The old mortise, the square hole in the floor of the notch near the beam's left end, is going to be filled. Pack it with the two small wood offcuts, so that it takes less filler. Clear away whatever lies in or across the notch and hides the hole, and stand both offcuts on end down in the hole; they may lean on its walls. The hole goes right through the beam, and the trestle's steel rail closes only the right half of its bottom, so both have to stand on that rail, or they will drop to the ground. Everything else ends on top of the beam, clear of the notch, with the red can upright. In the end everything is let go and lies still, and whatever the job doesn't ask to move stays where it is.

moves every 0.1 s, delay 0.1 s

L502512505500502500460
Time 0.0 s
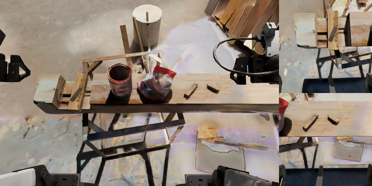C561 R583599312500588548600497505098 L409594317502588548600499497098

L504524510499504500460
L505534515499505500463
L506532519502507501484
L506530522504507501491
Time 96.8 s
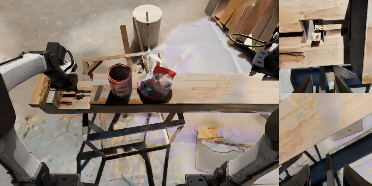C561 R610626331510598518589499454041 L425663345506599515600495496026

L490498513507497504500
L490498511505497504500
L491498508504497504500
L493498506503498502500
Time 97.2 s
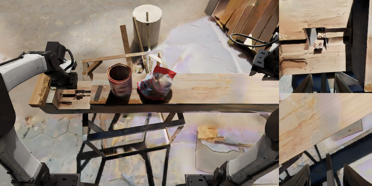C561 R610626331510598518589499454041 L424663348504598520600497496026

L496498504
L498499501
hold
hold
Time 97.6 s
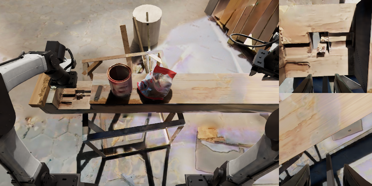C561 R610626331510598518589499454041 L424663349502598522600499497026

hold
hold
hold
hold
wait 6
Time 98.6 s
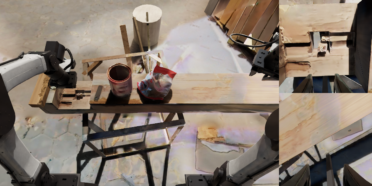C561 R610626331510598518589499454041 L423663349502598522600499497026

hold
hold
hold
hold
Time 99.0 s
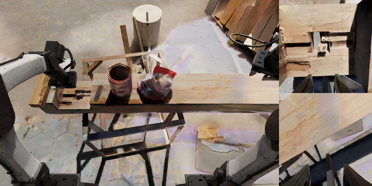C561 R610626331510598518589499454041 L423662349502597522600499497026

hold
hold
hold
hold
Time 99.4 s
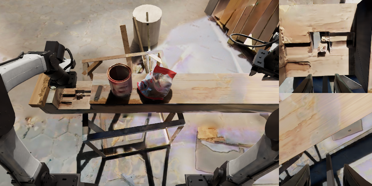C561 R610626331510598518589499454041 L423662349502597522600499497026

done
